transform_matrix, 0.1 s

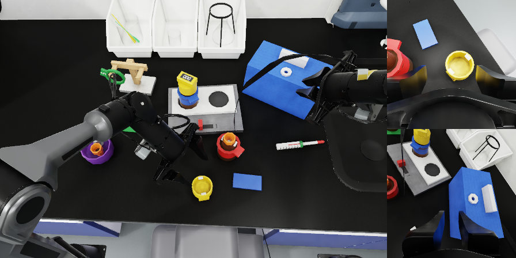R 370 -216 212, 56 40 -73, 80 -49 35, 22. L 211 37 95, -28 -56 -78, -88 48 -3, 72. Camera -9 4 697, 48 6 -87, 4 -100 -4
right matrix: 0.219 0.799 0.561 0.370 0.775 -0.491 0.397 -0.216 0.592 0.348 -0.727 0.212; gripper: 0.022
left matrix: -0.393 -0.875 -0.282 0.211 -0.677 0.483 -0.555 0.037 0.622 -0.027 -0.782 0.095; gripper: 0.072

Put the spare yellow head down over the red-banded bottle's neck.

right matrix: 0.238 0.718 0.654 0.379 0.762 -0.556 0.333 -0.243 0.602 0.419 -0.679 0.225
left matrix: -0.436 -0.838 -0.327 0.195 -0.664 0.545 -0.512 0.032 0.608 -0.007 -0.794 0.073; gripper: 0.073
